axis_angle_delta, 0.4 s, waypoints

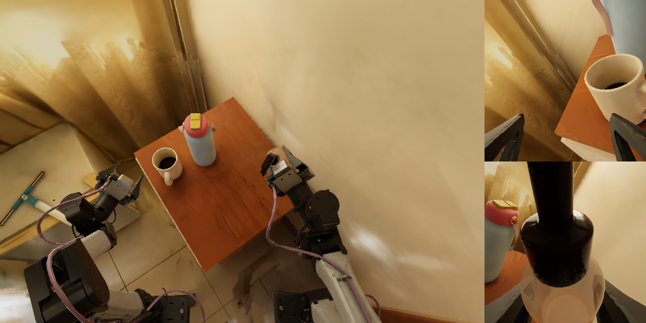R 363 -124 287, 90 43 -2, 38 -78 50, 48. L 388 306 137, 90 -39 -18, -43 -77 -48, 73. Camera 78 -18 927, 39 -2 -92, -3 -100 2

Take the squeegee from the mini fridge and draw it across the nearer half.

right position: -7.2 -6.8 -3.0; rotation: 0.39 0.73 -0.56 33.2; gripper: 0.5
left position: -0.7 12.0 -6.0; rotation: -0.42 0.35 0.83 30.0; gripper: 7.1
